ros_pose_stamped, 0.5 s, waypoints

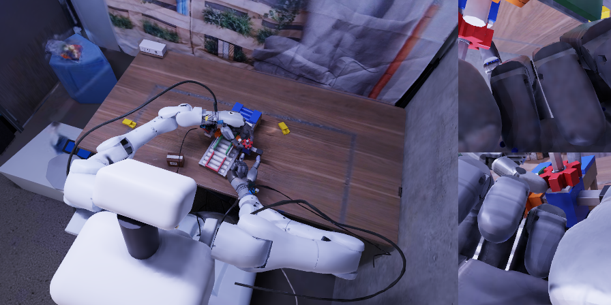R 462 -99 119, 96 2 29, -13 -87 48, 65, tips -59 -126 242, -54 -204 242, -19 -136 143, 4 -133 146, 21 -137 140. L 518 -66 121, -19 -48 -86, 81 -57 13, 35, tips -82 144 217, -83 191 217, -35 142 113, -14 142 110, 7 145 107. Camera -170 -242 1221, 48 18 -86, 34 -94 0
right_pose: {position: {x: 0.4619, y: -0.0990, z: 0.1193}, orientation: {x: 0.574, y: 0.161, z: 0.778, w: 0.200}}
right_gripper: {position: 0.0651}
right_thumb: {thumb_x: -0.0586, thumb_y: -0.1262, thumb_z: 0.2416}
right_index: {index_x: -0.0544, index_y: -0.2045, index_z: 0.2416}
right_middle: {middle_x: -0.0189, middle_y: -0.1355, middle_z: 0.1434}
right_ring: {ring_x: 0.0043, ring_y: -0.1326, ring_z: 0.1463}
right_little: {little_x: 0.0211, little_y: -0.1369, little_z: 0.1397}
left_pose: {position: {x: 0.5178, y: -0.0655, z: 0.1208}, orientation: {x: 0.863, y: 0.429, z: -0.200, w: 0.177}}
left_gripper: {position: 0.0355}
left_thumb: {thumb_x: -0.0823, thumb_y: 0.1438, thumb_z: 0.2166}
left_index: {index_x: -0.0830, index_y: 0.1912, index_z: 0.2174}
left_middle: {middle_x: -0.0351, middle_y: 0.1418, middle_z: 0.1134}
left_ring: {ring_x: -0.0139, ring_y: 0.1417, ring_z: 0.1096}
left_little: {little_x: 0.0071, little_y: 0.1451, little_z: 0.1071}

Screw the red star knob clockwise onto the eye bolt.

right_pose: {position: {x: 0.4620, y: -0.0991, z: 0.1194}, orientation: {x: 0.575, y: 0.160, z: 0.777, w: 0.200}}
right_gripper: {position: 0.0664}
right_thumb: {thumb_x: -0.0586, thumb_y: -0.1267, thumb_z: 0.2416}
right_index: {index_x: -0.0542, index_y: -0.2041, index_z: 0.2417}
right_middle: {middle_x: -0.0189, middle_y: -0.1354, middle_z: 0.1437}
left_pose: {position: {x: 0.5206, y: -0.0683, z: 0.1228}, orientation: {x: 0.900, y: 0.355, z: -0.204, w: 0.150}}
left_gripper: {position: 0.0000}
left_thumb: {thumb_x: -0.0824, thumb_y: 0.1437, thumb_z: 0.2166}
left_middle: {middle_x: -0.0351, middle_y: 0.1417, middle_z: 0.1136}
